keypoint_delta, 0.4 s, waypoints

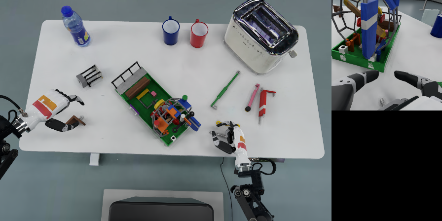R 185 931 213, -78 30 55, 54 -13 83, 22, tips -8 110 204, -9 155 207, -16 119 145, -37 123 145, -55 128 144. L -290 799 233, 55 83 -4, 39 -22 89, 63, tips -16 104 186, -13 192 188, 1 134 131, 21 141 129, 39 150 128. Camera 1023, 0 96 29, 100 0 0

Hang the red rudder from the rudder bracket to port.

R537466536527573464507549480t500501500i500499500m500500500 L500500500502499504498502495t500501500i500499500
